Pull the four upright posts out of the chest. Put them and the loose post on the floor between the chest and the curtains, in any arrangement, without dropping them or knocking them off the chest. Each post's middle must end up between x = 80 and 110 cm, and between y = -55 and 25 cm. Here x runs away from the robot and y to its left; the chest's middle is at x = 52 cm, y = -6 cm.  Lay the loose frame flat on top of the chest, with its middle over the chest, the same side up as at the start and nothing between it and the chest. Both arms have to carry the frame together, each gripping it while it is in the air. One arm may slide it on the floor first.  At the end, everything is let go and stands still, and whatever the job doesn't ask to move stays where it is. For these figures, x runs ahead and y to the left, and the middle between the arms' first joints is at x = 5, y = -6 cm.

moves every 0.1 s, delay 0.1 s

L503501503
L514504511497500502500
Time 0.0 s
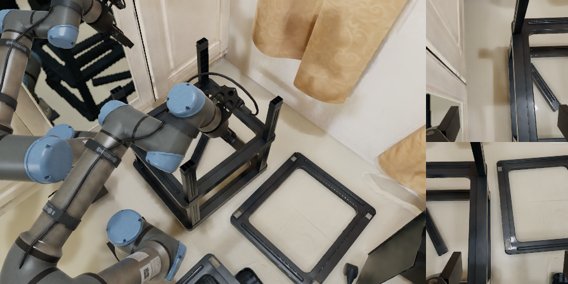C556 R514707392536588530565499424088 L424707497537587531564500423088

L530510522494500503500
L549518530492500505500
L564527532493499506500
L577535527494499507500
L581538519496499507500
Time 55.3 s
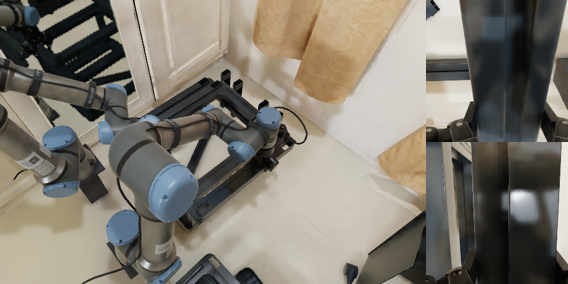C556 R546787414504600503564500424062 L432787428477594526423499436057

R490503514 L491501513
R489503514 L491501513
R490503514 L491502514
R490503514 L491501514
R493503510 L494501509
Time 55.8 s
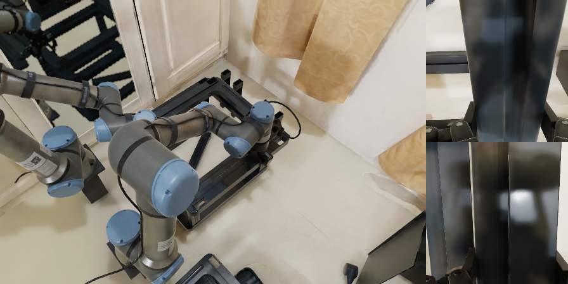C556 R542788420504600503564500424062 L428788434477594526423499436057

R493502510 L494501509
R492503511 L494501510
R490503515 L492501514
R490503515 L492501513
R491503514 L492501513
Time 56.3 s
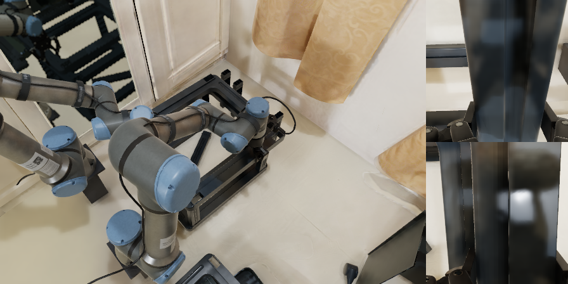C556 R539789425504600503564500424062 L425788438477594526424499436057

R491502513 L493501512
R492502512 L494501511
R493502511 L494501510
R493502510 L495501509
R494502509 L496500507
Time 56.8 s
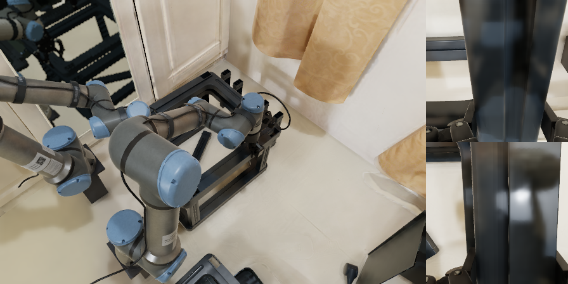C556 R535789430504600503564500424062 L422789443477594526423499436057

R496504506 L497502505
R497506505 L498504503
R498508503 L499506503
R498508502 L499506502
R498507502 L499506502
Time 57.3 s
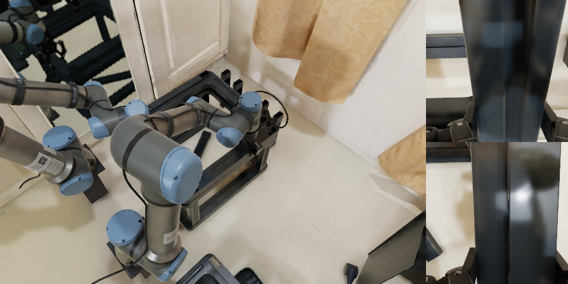C556 R534791432504600503564500424062 L421791445477594526423499436057

R498506502 L499505501
R498506502 L499505501
R498506501 L499504501500499499490
R498505501 L500504501
R498505501 L500503501
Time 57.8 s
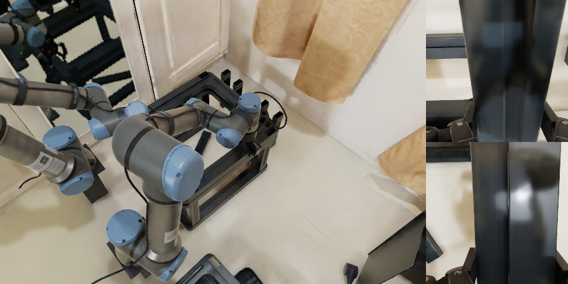C556 R534793433504600503565500424062 L420793445478594526424500435057

R499505501 L500503501
R498505501 L500503501
R499504501 L500503501
R498504501 L500503501
R498504501 L500502501
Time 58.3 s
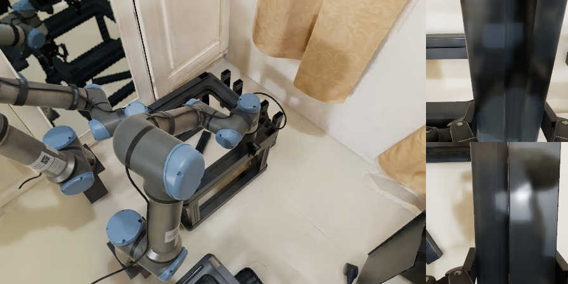C556 R534794433504600503564500424062 L420794446478594526424500435057

R499504501 L500502501
R498505501 L500502501
R498505501 L500503501
R498504501 L500503501
R498504501 L500503501
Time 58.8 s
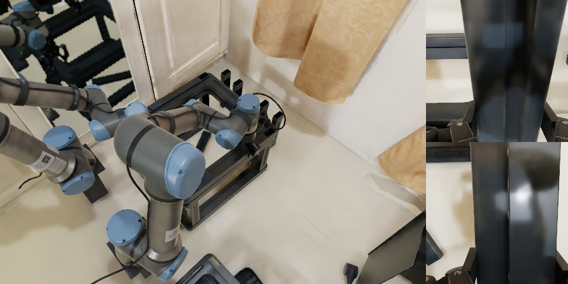C556 R533795433504600503564500424062 L420795446478594526424500435057

R498504500 L500502500
R498503500
R499503499
R499502499
R499502499
R499502499
R499502499
R499502499
R499502499499499500518 L500500500500500500523
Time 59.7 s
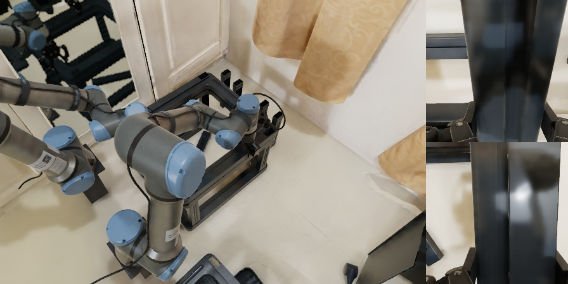C556 R533796434504600503564500424062 L420795446478594526424500435057

R499502499499499500518 L500500500500500500523
R499495499500499500518 L500494499500500500523
R499488500500500500515 L500487499500500500515
R500473500 L500472500
R501461501 L500462500
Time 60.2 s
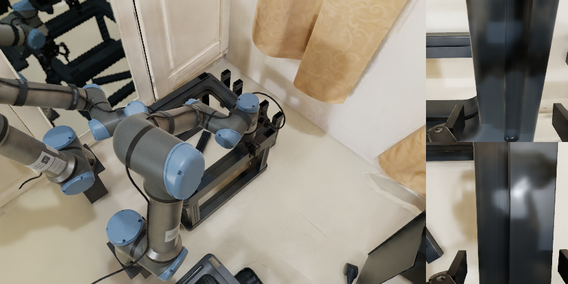C556 R533790433503600503565500424080 L420789446478594526424500435080

R497449500500499500500 L498449503
R492444499500497501500 L495445506
R479445497500493501500 L486446517
R468450496500490502500 L479451524
R457458494499487502500 L471458532
